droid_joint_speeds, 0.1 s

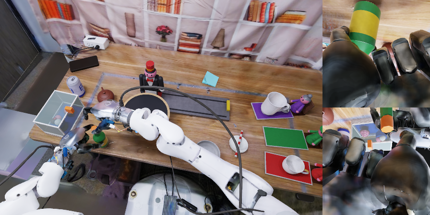R joints -24 -7 -65 -101 -41 -10 29, 349 355 194, -38 67 -64, -75 -63 -20, 52, tips 40 -137 241, 40 -200 241, 36 -145 142, 59 -145 137, 72 -151 118. L joints 121 56 -18 -119 4 1 25, 349 356 74, 35 -52 -78, 83 56 0, 49, tips -47 145 226, -48 207 224, -21 160 127, 2 159 126, 18 171 111. Camera 30 28 884, 54 9 -84, 16 -99 0

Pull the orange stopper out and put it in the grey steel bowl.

[0.00, 0.00, 0.00, -0.01, 0.00, -0.01, 0.01, 0.42, 0.000, 0.000, 0.000, 0.000, 0.000, 0.000, 0.000, 0.000, 0.000, 0.000, 0.000, 0.000, 0.000, 0.000, 0.000, 0.00, 0.00, 0.00, 0.00, 0.00, 0.00, 0.00, 0.98, 0.000, 0.000, 0.000, 0.000, 0.000, 0.000, 0.000, 0.000, 0.000, 0.000, 0.000, 0.000, 0.000, 0.000, 0.000]
